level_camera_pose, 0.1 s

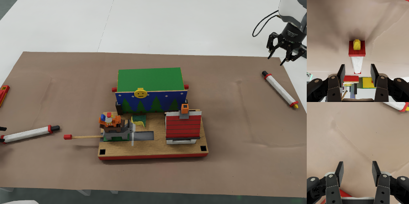R 509 563 609, 0 100 -1, 67 -1 -74, 51. L -646 773 369, 68 71 19, -26 -1 97, 53. Camera 827, 0 82 57, 100 0 0
R627641402500600499567499426051 L339693342568571519474499597053

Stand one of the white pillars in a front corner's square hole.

L338695342569570518474500597052
